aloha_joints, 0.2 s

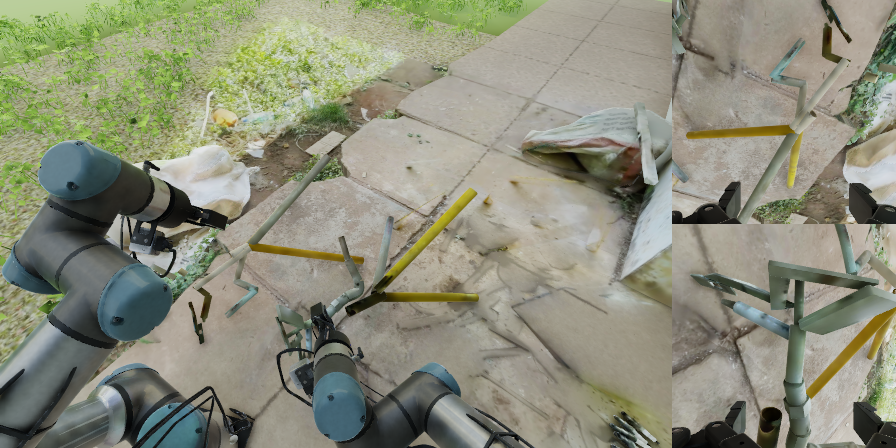R joints 137 -102 140 -169 -110 87, 289 61 221, 67 21 -71, 49 59 64, 87. L joints 71 -127 112 -103 -81 -16, 371 361 428, 49 0 -87, 1 100 0, 88. Camera 4 -19 945, 63 15 -76, 23 -97 0
[1.247, -2.218, 1.954, -1.793, -1.422, -0.274, 1.00, 2.385, -1.772, 2.439, -2.954, -1.914, 1.521, 1.00]

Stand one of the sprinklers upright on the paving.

[1.247, -2.218, 1.954, -1.793, -1.422, -0.274, 1.00, 2.462, -1.752, 2.464, -3.018, -1.944, 1.630, 1.00]
